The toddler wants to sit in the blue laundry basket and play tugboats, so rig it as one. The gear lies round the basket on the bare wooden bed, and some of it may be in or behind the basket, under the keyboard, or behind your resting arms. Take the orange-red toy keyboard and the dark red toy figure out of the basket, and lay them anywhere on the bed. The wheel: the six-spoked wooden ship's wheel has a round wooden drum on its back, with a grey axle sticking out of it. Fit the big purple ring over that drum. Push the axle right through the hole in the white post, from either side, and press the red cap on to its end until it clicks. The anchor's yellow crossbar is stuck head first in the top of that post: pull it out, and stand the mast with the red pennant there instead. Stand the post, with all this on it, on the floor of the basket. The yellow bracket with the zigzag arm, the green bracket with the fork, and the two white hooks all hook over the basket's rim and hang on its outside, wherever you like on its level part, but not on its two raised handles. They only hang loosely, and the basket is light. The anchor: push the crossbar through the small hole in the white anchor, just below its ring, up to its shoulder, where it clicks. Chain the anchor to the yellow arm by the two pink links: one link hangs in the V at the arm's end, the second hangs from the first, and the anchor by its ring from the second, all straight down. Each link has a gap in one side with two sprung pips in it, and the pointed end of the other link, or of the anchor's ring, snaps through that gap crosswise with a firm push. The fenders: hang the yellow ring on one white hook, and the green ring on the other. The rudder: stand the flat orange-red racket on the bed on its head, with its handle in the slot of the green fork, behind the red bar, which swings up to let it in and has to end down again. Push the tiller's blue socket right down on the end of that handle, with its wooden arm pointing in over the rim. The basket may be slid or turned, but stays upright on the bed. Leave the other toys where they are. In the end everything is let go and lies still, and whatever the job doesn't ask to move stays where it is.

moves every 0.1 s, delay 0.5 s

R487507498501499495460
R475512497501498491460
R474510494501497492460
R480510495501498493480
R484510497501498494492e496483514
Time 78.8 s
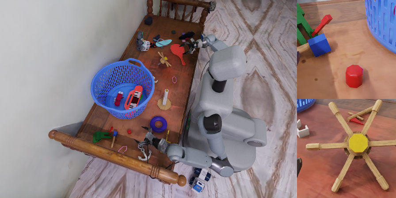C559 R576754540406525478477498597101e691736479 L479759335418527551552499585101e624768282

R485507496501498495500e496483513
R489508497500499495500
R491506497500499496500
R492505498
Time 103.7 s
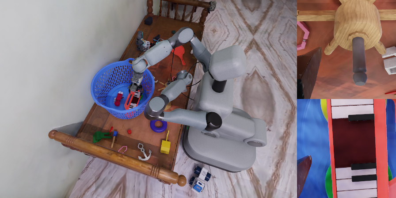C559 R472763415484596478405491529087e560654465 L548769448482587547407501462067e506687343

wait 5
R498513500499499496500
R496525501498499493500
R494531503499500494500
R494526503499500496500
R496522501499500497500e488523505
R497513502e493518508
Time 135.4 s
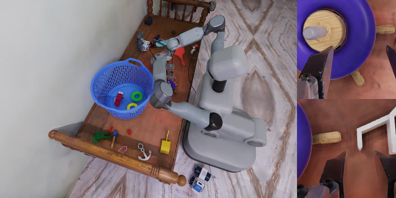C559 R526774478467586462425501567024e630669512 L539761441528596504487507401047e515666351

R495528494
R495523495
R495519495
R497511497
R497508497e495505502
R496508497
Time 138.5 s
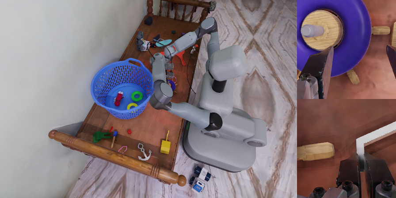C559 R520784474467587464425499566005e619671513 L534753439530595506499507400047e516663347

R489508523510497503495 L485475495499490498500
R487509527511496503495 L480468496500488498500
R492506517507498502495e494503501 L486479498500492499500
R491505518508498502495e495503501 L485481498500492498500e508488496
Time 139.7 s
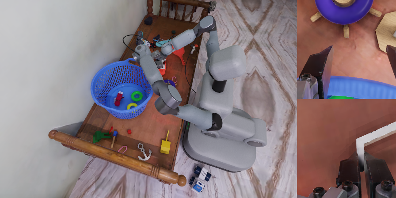C559 R506787502457590496419463545005e612666511 L513723433536591521543504410047e522652336

R484490520511495503495 L469521496500490497500
R485488520511495504495 L473526498501492498500
R485487518510495503495e496498498 L475529498500493498500
R490491512506497502495 L484519498500496499500e496506504
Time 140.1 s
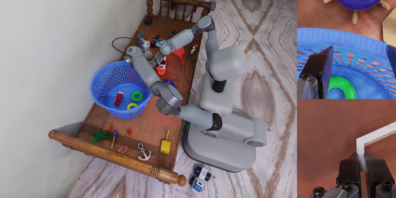C559 R500785509453588505418455535006e608665509 L502723432535590526556503417047e522652335

R488490510506496503495 L484520499500496499500e496507504
R485487512509495503495 L481525500500496500500
R483484515510494503495 L478532499500495499500
R489489510507496502495 L487523499500497499500
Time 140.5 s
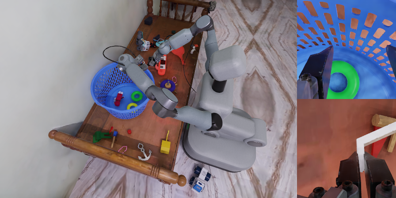C559 R494781517449585515418447520006e605663507 L491732430534589531566501424047e518657334

R489489510507497502495 L486522499500497499500
R485485510509495503495 L481526499501496499500
R482482511510494503495 L478533498500495499500
R490489508506496502495 L486522498500497499500
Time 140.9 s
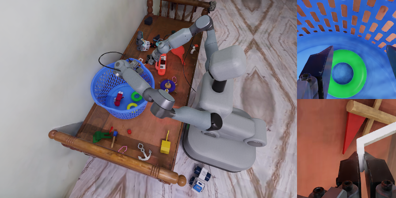C559 R489776522444580520419441508006e604661506 L483741430533588534570501429047e516662335

R489487506506495502495 L486521499500497499500
R486484508509494502495 L482526500500496499500
R481480509510494503495 L479533499500495499500
R488487506506496502495 L486522499500497500500
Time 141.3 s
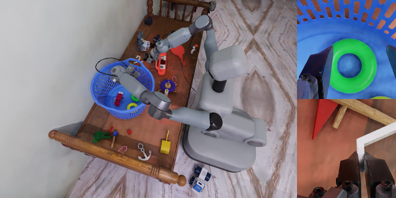C559 R483770526440576525421438496006e602659504 L476750429532587536574501432047e512668337

R489487505506496502495 L486522499500497500500
R486483504509494502495 L482526501500496499500
R482479504510493503495 L479533499500495498500
R489487503506495502495e499500499 L486522499500497499500
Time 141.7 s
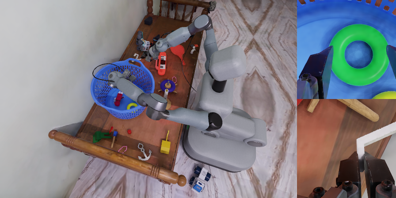C559 R478764528435570528424437483006e600657502 L469760429531587539577500437047e510675339

R486484503508494502495e498499498 L494509499
R479476502512490503495 L500502502
R483481500509493502495 L502502502
R485482500509494502495 L502502501
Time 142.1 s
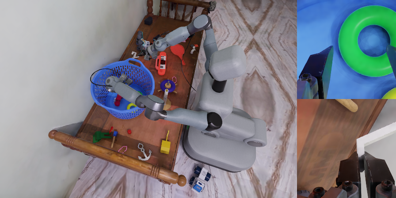C559 R472758530430565531428437469006e598656500 L462769428530586540580500441047e507681341

R480476498512490502495 L502502501
R485481498508493502495 L502502501
R486481498509493502495 L502502501
R481477494513489502495 L501502501
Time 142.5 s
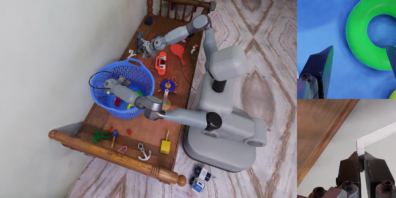C559 R466751530425559531434440455006e596654498 L460771428530586541581500442047e507685342

R485482495508493501495
R487483495508493501495
R482478490512489501495
R479474486514487501495
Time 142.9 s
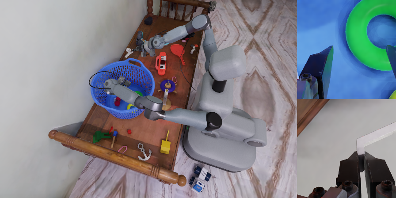C559 R460744529420553530442446439006e593652496 L461771428530586541581500442047e507685342

R480475486514488501495e494495491
R482478485514488500495e494495492
R482478481513487500495
R483479479514487500495 Le499503496
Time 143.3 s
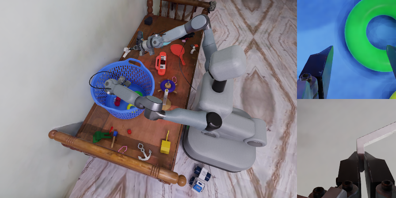C559 R453735525415547525453456424006e591650492 L461772428530586541581499442047e507685343

R485482481514487499495 Le499503495
R486484479514487498495
R488484481514488498495
R489487479514487497495
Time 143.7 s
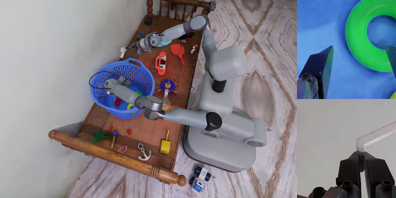C559 R446726518411542518469473409006e588647488 L461772428530586541581499441047e507685342

R491489480513488497495
R494492489508493499495
R495494490507494499495
R496496488509493497495
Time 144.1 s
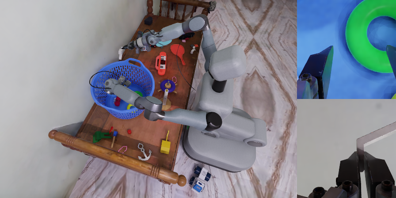C559 R440720509409541509487493401006e584644482 L461772429530586541581500441047e506686342

R495494486509492497495
R497495493505496499495e501501502
R497497496504497500495e502502505
R497497492503496499495
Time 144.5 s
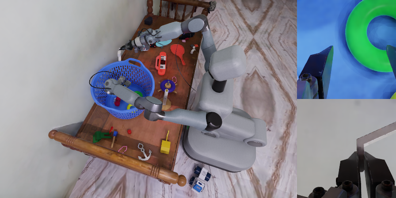C559 R438717503410544503501508400006e582642477 L461772428530586541581500441047e506686342

R497497491504496499495
R496496492505496499495
R497497493504496499495
R497496494504496499495e500501501
